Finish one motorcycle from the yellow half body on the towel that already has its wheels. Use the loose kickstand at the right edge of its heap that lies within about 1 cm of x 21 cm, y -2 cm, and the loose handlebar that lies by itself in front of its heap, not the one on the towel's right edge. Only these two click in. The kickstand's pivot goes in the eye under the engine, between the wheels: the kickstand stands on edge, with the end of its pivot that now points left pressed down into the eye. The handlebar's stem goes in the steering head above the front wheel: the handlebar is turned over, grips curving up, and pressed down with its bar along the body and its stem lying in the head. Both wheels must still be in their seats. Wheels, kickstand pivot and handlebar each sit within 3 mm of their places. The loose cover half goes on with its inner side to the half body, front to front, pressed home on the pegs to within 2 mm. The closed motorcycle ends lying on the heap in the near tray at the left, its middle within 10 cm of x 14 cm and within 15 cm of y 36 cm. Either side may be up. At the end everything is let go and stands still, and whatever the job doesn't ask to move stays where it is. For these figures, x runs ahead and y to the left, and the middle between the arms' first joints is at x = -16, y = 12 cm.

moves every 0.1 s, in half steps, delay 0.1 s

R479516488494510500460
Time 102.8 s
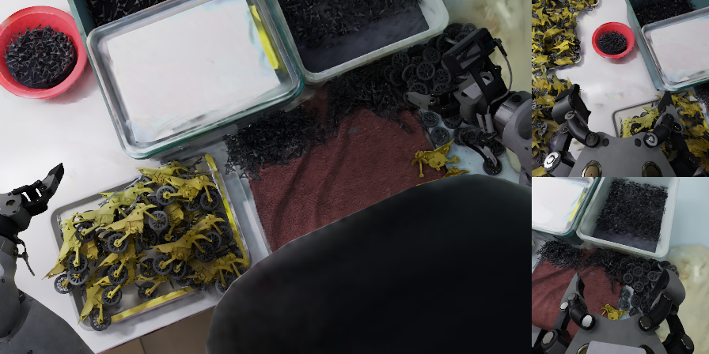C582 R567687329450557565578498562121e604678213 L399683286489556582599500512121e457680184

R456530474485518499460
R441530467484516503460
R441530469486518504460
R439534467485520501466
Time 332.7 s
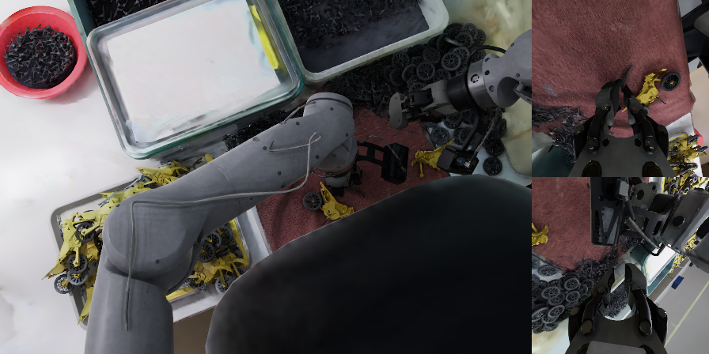C582 R556695309439578491421438499017e646619261 L538728284528594480486484402002e463639253

R553482495 L503480505495488496499
R563480490500500500500 L506482506489476494499
R553482495 L504486506491478495499
R525490500 L507490504491476495499
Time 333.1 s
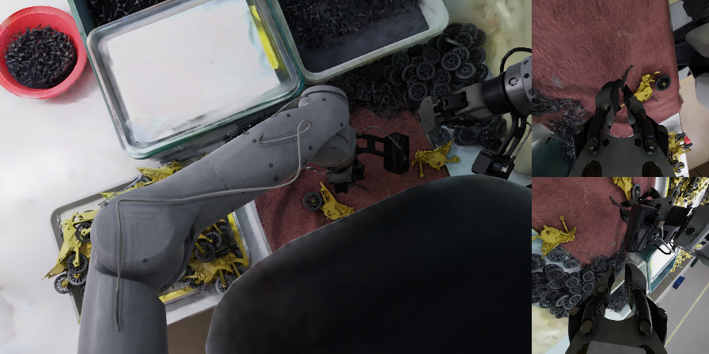C582 R567692307439579491421439499017e649622251 L539724285533592480497480402002e460638253

R506496502 L509492503487468494499
L509494505486464491499
L509494505486466491499
L509494505486466491499e479530482
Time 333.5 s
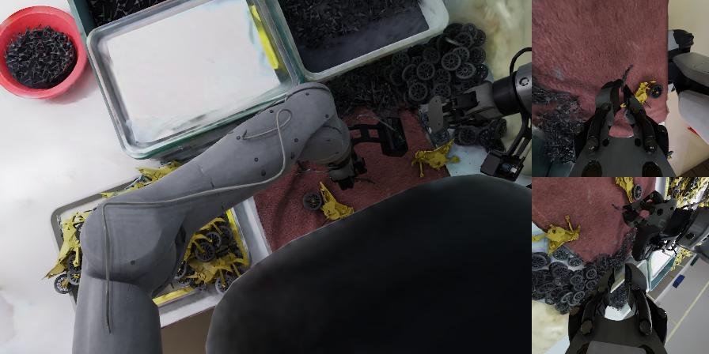C582 R567691307439578491421438499017e649623249 L541723287543588481519471406002e457641251

L511492504486466491499e479532480
L512492502485464489499
L511492504487464489499
L509492505487464489499
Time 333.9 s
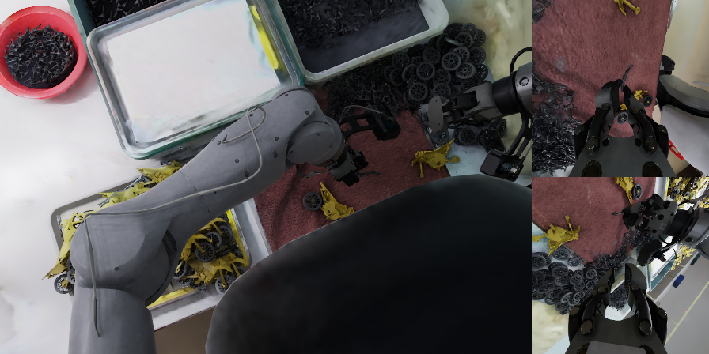C582 R567691307439578491421438499017e649623249 L543721288551584485538462416002e454645249

L511492504486466491499
L511492504486466491499
L513492505487466489499
L511492506487466489499
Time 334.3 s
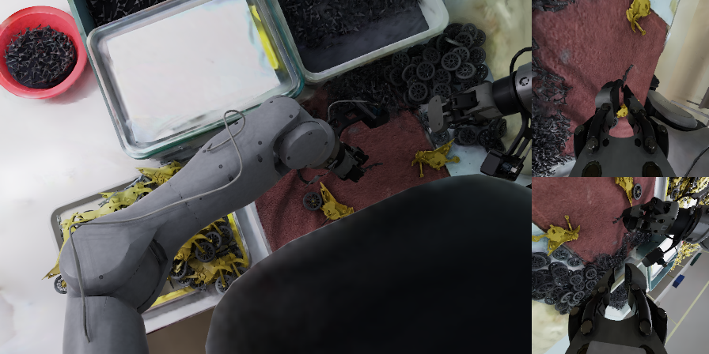C582 R567691307439578491421438499017e649623249 L545719290560579492557450434002e449649245

L511492506486466491499
L511492504486464491499e489534469
L511492504487464489499e491536465
L511492504487464489499
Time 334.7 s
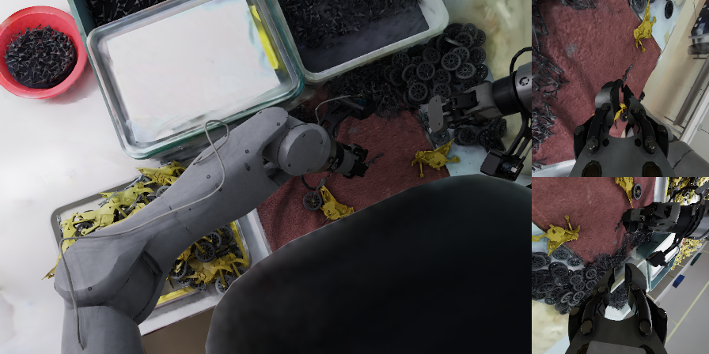C582 R567691307439578491421438499017e649623249 L547717292566575501568441456002e447654240

L511492504487466489499
R484522497 L513490505487466489499
R468542493 L511492506486466491499
R462554487 L511492504488466492499
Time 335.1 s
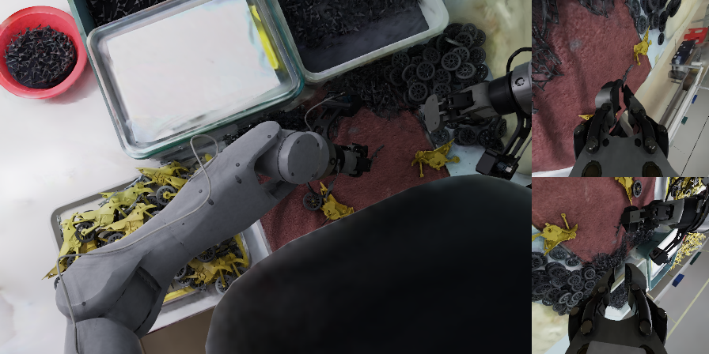C582 R564695307438578493422438499017e648622251 L548716294569572511572434480002e446660234

R467548487 L509492503491470490499
R476536490 L509494499492480493499
R482530492 L506498502491484495499
R484526492 L506496502493484496499e512520479
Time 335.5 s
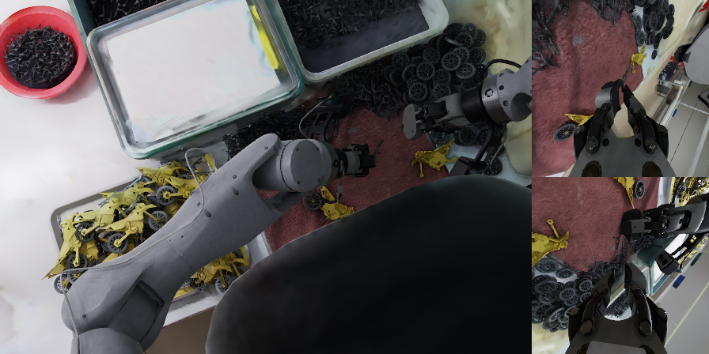C582 R559702306438578492422438499017e647620258 L549714295569570519572430496002e447664230

R486524491 L506496502496486494499e512520479
R489520494 L508496501497490495499
R491516495 L506498500497492497499
R493514496 L506498500497492497499
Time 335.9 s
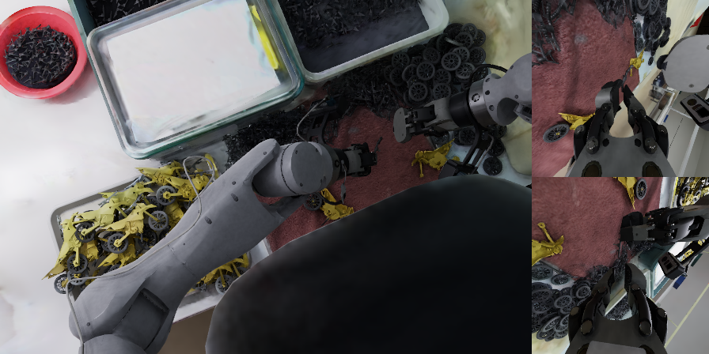C582 R556705306438578492422438499017e645619262 L550714296569569522570429504002e448666227

R493512496 L504498499497492497499
R497510497
R499506496 L506496502495486496499
R501504496 L506494506491474495499
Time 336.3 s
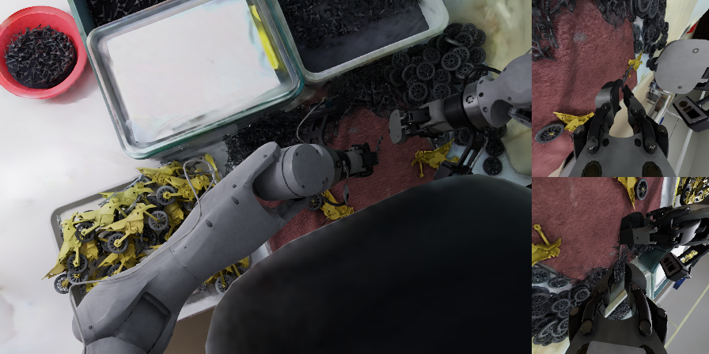C582 R555707305438578492421438499017e645619263 L550714296568569525569428509002e449668225

L510494501492480493499
L510496497496492494499
hold
hold
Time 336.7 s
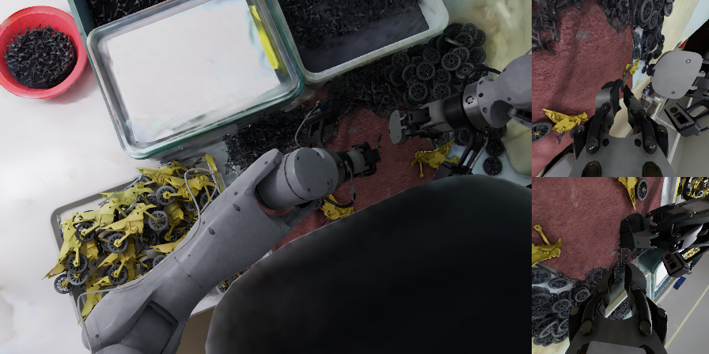C582 R555707305438578491421438499017e645619263 L551713297568568529565427519002e451670222

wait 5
R494510500501506504500
R487518502502512507500
R491516497500510506500
R491512495499504504500
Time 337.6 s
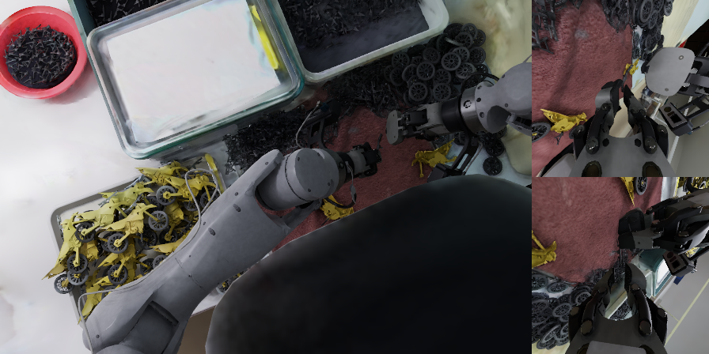C582 R554709305435576496424435503017e645619264 L551713296568568529565426519002e451670222

R492512497499504504500
R494512500499504504500
R496512501
R494510500
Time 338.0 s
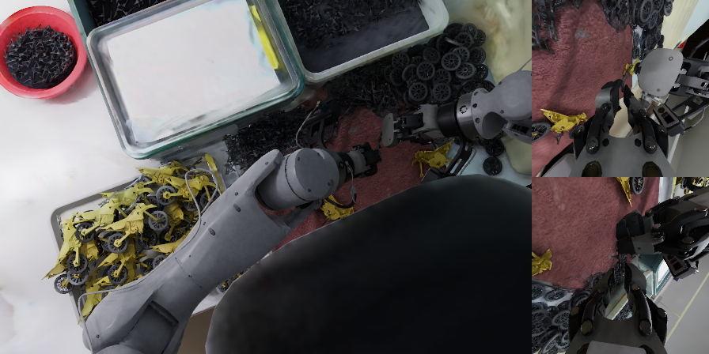C582 R552711305433574497426433505017e644619265 L551713296568568529565426519002e451670222

R494510500
R493510502
R495508503
R499504502
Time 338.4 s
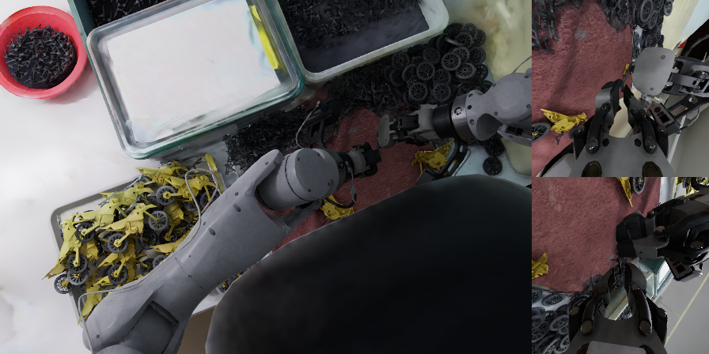C582 R550713305433574497426433505017e643619267 L551713296568568529565426519002e451670222

hold
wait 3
R502502501
R502500501500500500482
R500500500501500498482
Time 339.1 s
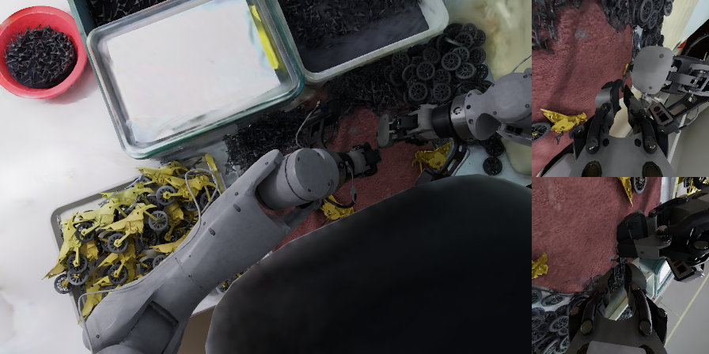C582 R551713305433574497426433505008e643619268 L551713296568568529565426519002e451670222

R500500500503500499492
R500500500502500501494
R500500500500500500494
R500500500500500500494
